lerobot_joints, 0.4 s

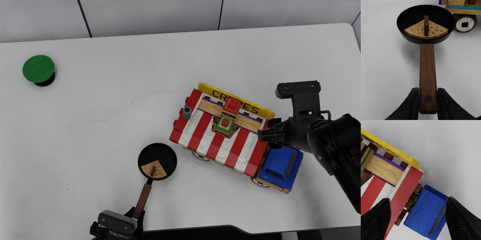R joints 19 72 -64 -9 61 20, 296 -238 253, 46 2 -89, 2 -100 -1, 53. L joints -89 92 -20 -83 -51 28, 173 74 91, 76 -31 -58, -37 -93 1, 17. Camera 24 -13 940, 40 -2 -92, -6 -100 0
{"right_j1.pos": 18.7, "right_j2.pos": 72.0, "right_j3.pos": -64.2, "right_j4.pos": -9.3, "right_j5.pos": 61.1, "right_j6.pos": 19.9, "right_grip.pos": 53, "left_j1.pos": -88.5, "left_j2.pos": 91.7, "left_j3.pos": -19.6, "left_j4.pos": -83.1, "left_j5.pos": -50.8, "left_j6.pos": 28.2, "left_grip.pos": 17}

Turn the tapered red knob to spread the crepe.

{"right_j1.pos": 27.8, "right_j2.pos": 76.0, "right_j3.pos": -66.5, "right_j4.pos": -20.4, "right_j5.pos": 62.4, "right_j6.pos": 37.3, "right_grip.pos": 53, "left_j1.pos": -96.9, "left_j2.pos": 95.6, "left_j3.pos": -27.8, "left_j4.pos": -91.3, "left_j5.pos": -53.2, "left_j6.pos": 34.2, "left_grip.pos": 0}
